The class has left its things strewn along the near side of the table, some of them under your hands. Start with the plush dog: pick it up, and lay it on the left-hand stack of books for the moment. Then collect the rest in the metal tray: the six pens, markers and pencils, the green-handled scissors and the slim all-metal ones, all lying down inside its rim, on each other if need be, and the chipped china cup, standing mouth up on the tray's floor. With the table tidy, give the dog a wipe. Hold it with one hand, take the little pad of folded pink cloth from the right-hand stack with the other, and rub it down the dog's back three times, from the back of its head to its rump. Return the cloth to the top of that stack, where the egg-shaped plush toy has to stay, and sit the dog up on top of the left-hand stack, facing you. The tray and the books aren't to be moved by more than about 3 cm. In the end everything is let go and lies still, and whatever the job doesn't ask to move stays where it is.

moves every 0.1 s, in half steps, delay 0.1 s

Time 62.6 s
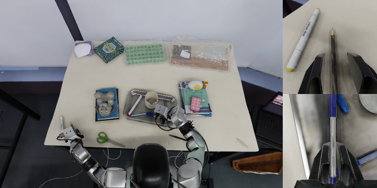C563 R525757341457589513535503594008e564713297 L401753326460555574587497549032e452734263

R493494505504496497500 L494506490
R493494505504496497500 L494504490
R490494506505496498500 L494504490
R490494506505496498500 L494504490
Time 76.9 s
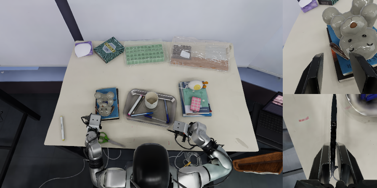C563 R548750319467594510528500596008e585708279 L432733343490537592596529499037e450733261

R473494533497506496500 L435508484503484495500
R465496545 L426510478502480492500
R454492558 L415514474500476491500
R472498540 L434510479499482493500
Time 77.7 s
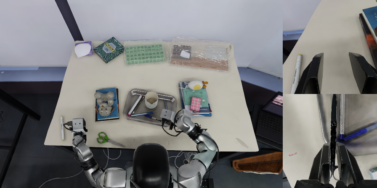C563 R534749333467594509531502595008e572707295 L410737337473540588596522519037e448731261

R475494543 L440514473494480490500
R467492549 L433516469492478489500
R459490553504502500500 L421520466488474488500
R469506545 L418524462486474487500
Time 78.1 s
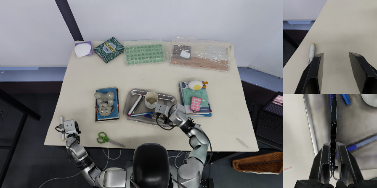C563 R526749340467594508532503595008e563706300 L397740332464547581593517532037e444728263

R479518539 L423526462488476488500
R484520532 L434524466489478490500
R490514524506500496500 L451528478492484494500
R497510516506500496500 L462530486495488497500
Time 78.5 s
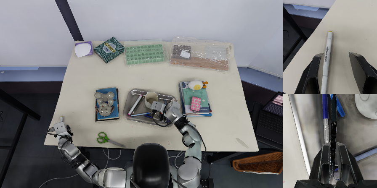C563 R524754343468594508534503594008e557707302 L387745329459554574590512541037e441725266

R498508513505498498500 L469530490496492498500
R498506508 L475522492496496500500
R497502507 L479512492
R496496509 L485510495
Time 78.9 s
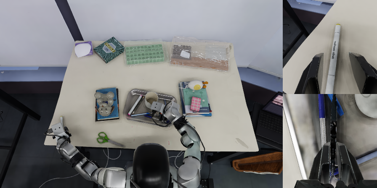C563 R524757344468594508534503594008e557708302 L384750328458555572589511543037e441724268

R496492509 L490510497
R496490509 L489510499
R496488509504498500500 L489510499
R496488509 L490512497
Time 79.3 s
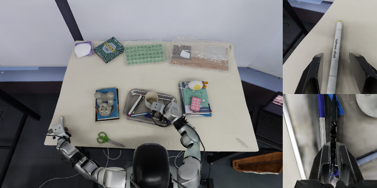C563 R524757344468594508534503594008e556708302 L384753329458556572590511543037e441724269

R496488509 L490506497
R494488508505498498500 L491500496
R494488508504498500500 L491496496
R497490507 L491492496
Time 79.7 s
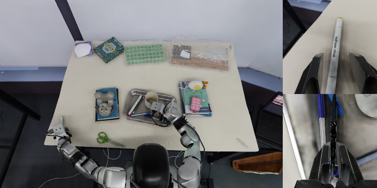C563 R524757344468595509534503594008e556708302 L383754329458556572589511543037e441723270

R495490506 L492492494
R495490506 L493492497
R495490506 L493492497
R495490506 L494494495
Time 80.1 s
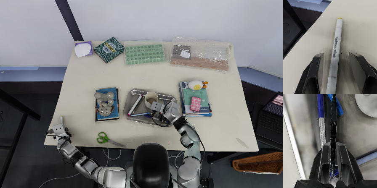C563 R524757344468594509534503594008e556708302 L383754329458555572589512543037e441723270

R495490506 L494494495
R495492506 L494494495
R496494505 L492496494
R499496502 L492496494
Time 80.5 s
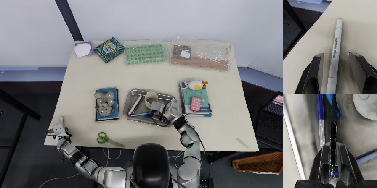C563 R524756344468594510533502594008e556708302 L383754329458555572589512543037e441723270

L494496495
L494494495
L493492497
L494494495
L494494495
L494494495
L494494495
L494496495
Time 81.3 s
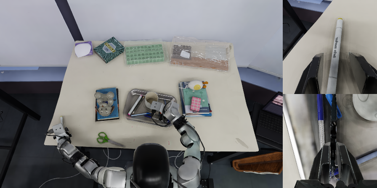C563 R524756345468594510533501594008e556708302 L383754329458555572589512543037e441723270

R499500502503500499540 L492508494499498502495
R499498502503500499540 L489518495499498502495
R507470503502502501540 L491520496499498502492
R518444504502504501534 L494516495499498502492
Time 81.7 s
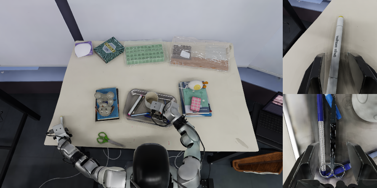C563 R524754345469594512534499594053e557707303 L383757329458556572589511544030e441723270

R516438503502504501521 L492506494498498504492
R529458510505510504507 L495504496499500502492
R549474522508516506500 L496504494497500501492
R565478531511520510500 L495502493497500501492
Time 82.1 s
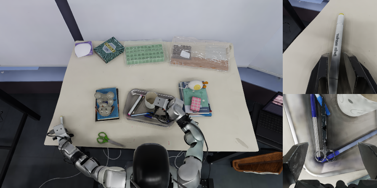C563 R533744349469593519541495591074e562703302 L383757329457554572589512544017e441723271

R542486523509514509500 L495502491497500501492
R544490524511518510500 L495502491497498501493
R555492529514522509500 L495502491497498501495
R557490530514522509500 L495502493498498499495
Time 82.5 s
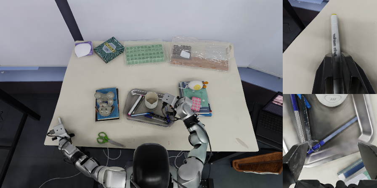C563 R542742354468590530552489585074e566703300 L383757329457554572589512544012e441723271

R552490530517528511500 L495502493498500499495
R553494528519534511500 L495502491497500501506
R548492525523538513500 L495502491
R540490524523536511500 L495502491
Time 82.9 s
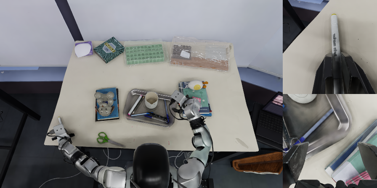C563 R551741360472584547568483571074e570707297 L383757329457554572589512544012e441723271

R532492518523536511500 L497472492
R523494516521534512500 L499442493
R513494511515524510500 L502438496
R512494508514522509500 L522442504506508496500
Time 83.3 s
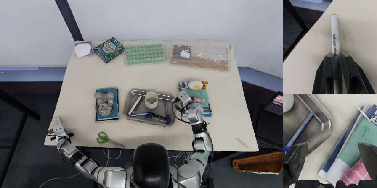C563 R555740363478576562581479555074e570712294 L384751329458556571589513543012e441724268

R513500506514524507500 L543444508509514495500
R512502503514526507500 L555440511511518496500
R511500505514524507500 L565448514511520496500
R513498504514524507500 L568454515512522495500
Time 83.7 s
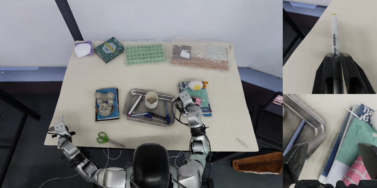C563 R556740364483570570588480542074e568716292 L392743331465553577593510535012e441725265

R515500505515526505500 L573458515512524495500
R511500501510518503500 L547468509508516497500
R511502501510518503500 L549472508508518497500
R511504501512520503500 L558470508509520495500
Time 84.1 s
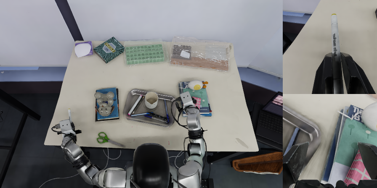C563 R557739365490564577594480529074e565721291 L403738334476549584597506524012e443727263

R509504500513524504500 L572466513512524495500
R508500502511516501500 L549474508508516497500
R509498500511516501500 L549476508505518498500
R511502501512520503500 L561476512505522498500
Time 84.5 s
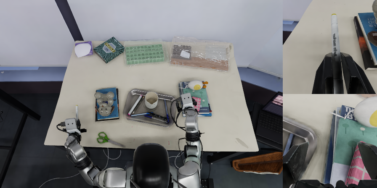C563 R559740366498558581597481516074e561724289 L413733336487545589599503513012e444728263

R509502500513524504500 L575474514506526496500
R507500499510516503500 L553482510505518498500
R508498497511516501500 L554484513504518500500
R511498496512518503500 L563482517504522500500
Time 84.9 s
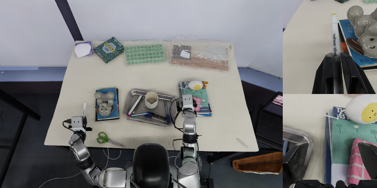C563 R561739367506553585599484502074e556727288 L424729339499541591600502500012e445729264

R509500495513522504500 L576478522504526500500
R509498495510516503500 L552486512502518501500
R509498491507516503500 L553492515501520503500
R516496486507520503500 L561494521500524504500
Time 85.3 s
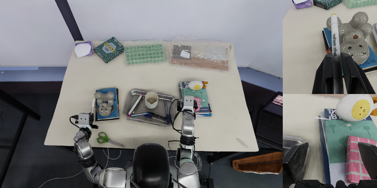C563 R564739366517548586599489487074e552729286 L437725343512539591599503486012e445729267

R516496481508522506500 L574490527501528507500
R525490468501516507500 L576496526499526506500
R530486457496510509500 L578506527496524505500
R532488449488506510500 L578512527494522504500
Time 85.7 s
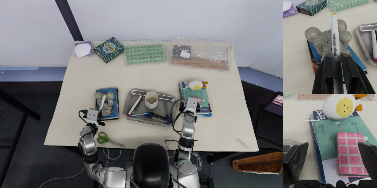C563 R571736360526548584596494474074e551730285 L451724349525539589595507470012e446728271

R513496464492502507500 L552514516494516504500
R506512483492496507500 L548522516493512501500
R505522498493494505500 L555526520491510500500
R513530502490494506500 L567528526489512499500
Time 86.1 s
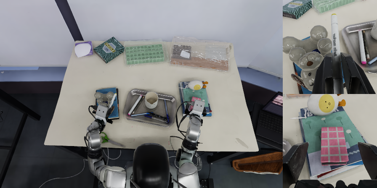C563 R575736357526552581596496472074e554730285 L461726352533541585592506462012e448728275

R504524502491494505500 L541524516491508500500
R497520510496494503500 L541530516489506499500
R491520518497494501500 L550534520487506498500
R490524524 L564538524486508497500
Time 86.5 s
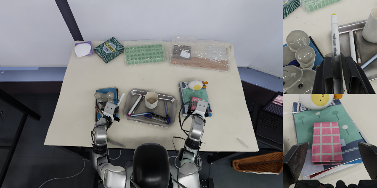C563 R578740358525556579596498472074e556729285 L471730356538545581590503456012e452729280

R489516517 L540532515489504499500
R489510508 L540534513489504499500
R488504505 L550536520490506497500
R488502505 L564538524488508497500
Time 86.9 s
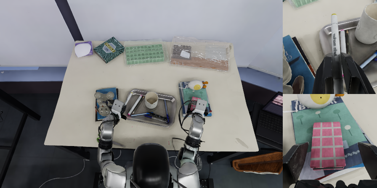C563 R578742359524556579596498472074e556729286 L482737359543550575588498452012e458729285

R488504503 L563544526486506497500
R488500503 L558542524487506498500
R488500503 L547538518490504497500
R488500503 L531538513494504499500
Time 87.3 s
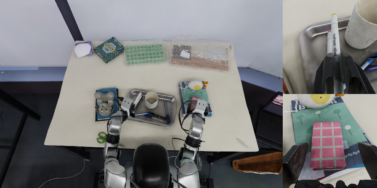C563 R578742359524556579596498472074e556729286 L492744363546555570586493449012e464729289

R488500503 L522534509
R488500503 L514530507498502499500
R490500502 L513522506
R493502501 L509518504
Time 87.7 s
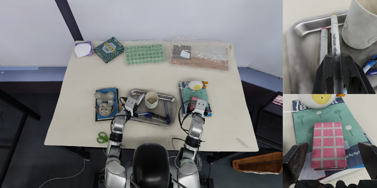C563 R577742360523556580596498473074e555729286 L494749364547555569585492448012e466729289

L505514503
L504514502
L502516501
L502516501
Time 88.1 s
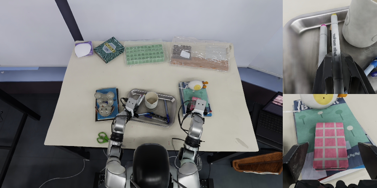C563 R577742360523556580596498474074e556729286 L495752364547556569585492448012e466730289

L502516501
L504510500
L504504500
hold
